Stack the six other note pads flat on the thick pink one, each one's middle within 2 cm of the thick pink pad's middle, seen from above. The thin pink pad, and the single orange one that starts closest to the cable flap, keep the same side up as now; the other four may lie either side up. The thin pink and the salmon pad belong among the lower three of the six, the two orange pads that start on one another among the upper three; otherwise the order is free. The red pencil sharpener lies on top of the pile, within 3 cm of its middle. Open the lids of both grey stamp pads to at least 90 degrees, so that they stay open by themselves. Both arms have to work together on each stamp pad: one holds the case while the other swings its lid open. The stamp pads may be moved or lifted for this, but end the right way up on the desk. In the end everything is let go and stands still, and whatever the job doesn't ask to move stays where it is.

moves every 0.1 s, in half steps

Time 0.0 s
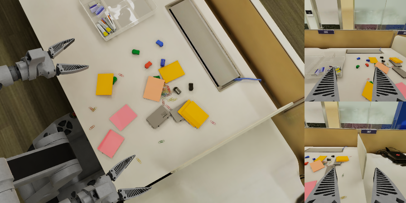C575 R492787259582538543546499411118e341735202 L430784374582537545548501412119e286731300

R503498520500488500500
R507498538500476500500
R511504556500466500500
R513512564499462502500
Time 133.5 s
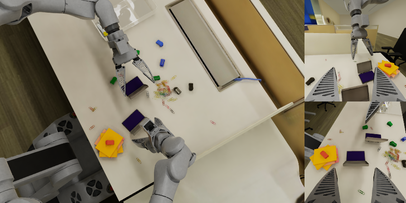C575 R492812300466588533572502569117e482719199 L487798340540538416409501457119e385721398

R510474499 L495508497
R510476499 L495506497
R507478499
R507480499
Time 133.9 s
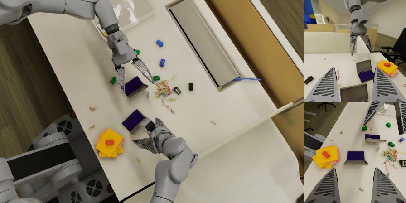C575 R493808299466588533572502569117e481717198 L487799340539538416409500458119e385721398

R507482499
R506482501
R506482501e504480500
R508484502e504478500
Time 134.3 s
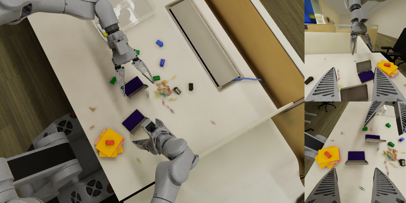C575 R493807298466588533572502569117e481716197 L487799340539538416409500458119e385721398

R510484507 Le509492500
R507490508 Le509492500
R503496504 L505494503
R503498504
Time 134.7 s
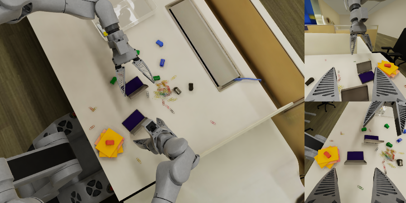C575 R494805299467588533572501569117e482714197 L487798340539538416409501458119e386720398

R501498503 L496508500
L496508500
hold
hold
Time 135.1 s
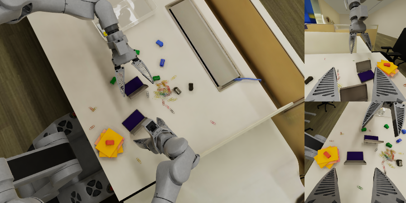C575 R494805299467588533572501569117e482714197 L486799340539538416409500458119e386720398

hold
hold
hold
hold
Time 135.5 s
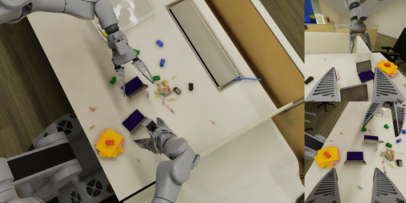C575 R494805299467588533572501569117e482714197 L487799340539538416409500458119e386720398

hold
hold
hold
hold
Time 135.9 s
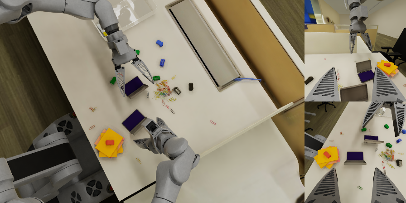C575 R494805299467588533572501569117e482714197 L487799340539538416409500458119e386720398

hold
hold
hold
hold
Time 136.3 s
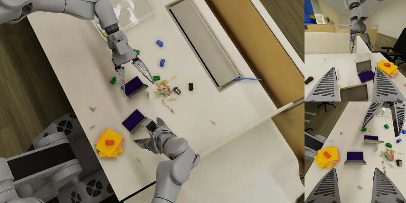C575 R494805299467588533572501569117e482714197 L487799340539538416409500458119e386720398

done
